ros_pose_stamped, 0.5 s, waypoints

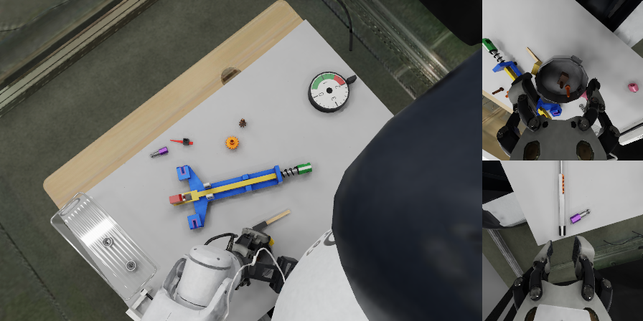R 96 -416 52, 13 41 -90, 96 -29 0, 39. L 150 82 84, -14 -36 -92, -56 80 -23, 96. Camera 189 84 1082, 14 -12 -98, -63 -78 0
right_pose: {position: {x: 0.0964, y: -0.4160, z: 0.0517}, orientation: {x: -0.783, y: -0.581, z: -0.180, w: 0.131}}
right_gripper: {position: 0.0389}
left_pose: {position: {x: 0.1495, y: 0.0825, z: 0.0837}, orientation: {x: 0.275, y: -0.941, z: 0.159, w: 0.120}}
left_gripper: {position: 0.0962}

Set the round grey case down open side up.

right_pose: {position: {x: 0.0957, y: -0.4163, z: 0.0513}, orientation: {x: -0.783, y: -0.581, z: -0.180, w: 0.129}}
right_gripper: {position: 0.0381}
left_pose: {position: {x: 0.1360, y: 0.0895, z: 0.0483}, orientation: {x: 0.310, y: -0.941, z: 0.049, w: 0.123}}
left_gripper: {position: 0.0555}
